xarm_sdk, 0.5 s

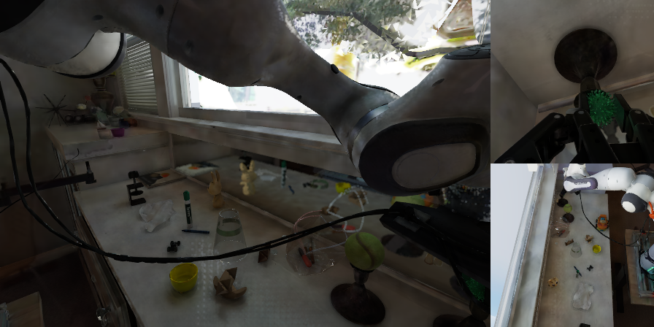R 658 -452 109, 35 -12 -93, 35 94 1, 30. Camera 208 -444 396, 63 72 -28, 75 -66 -2
arm.set_servo_cartesian([657.8, -452.1, 109.4, 179.3, 22.0, 159.2])
arm.set_gripper_position(293)

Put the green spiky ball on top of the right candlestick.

arm.set_servo_cartesian([668.3, -461.6, 103.5, 180.1, 23.9, 160.4])
arm.set_gripper_position(482)
